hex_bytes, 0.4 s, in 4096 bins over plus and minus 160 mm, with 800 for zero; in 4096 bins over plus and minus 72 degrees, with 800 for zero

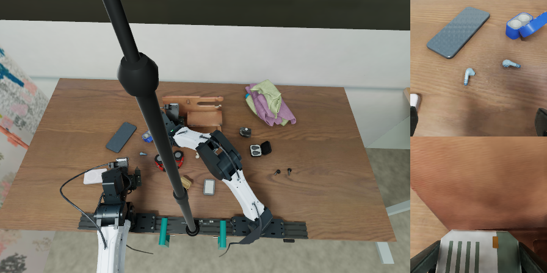R -135 923 624, -2 56 83, 100 5 -1, 55. L -309 891 348, -15 55 82, 99 9 12, 91. Camera 1001, 1 87 49, 100 -1 0

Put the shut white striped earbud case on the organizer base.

7C67DE80C80D7FE7F1739800800800800800800000
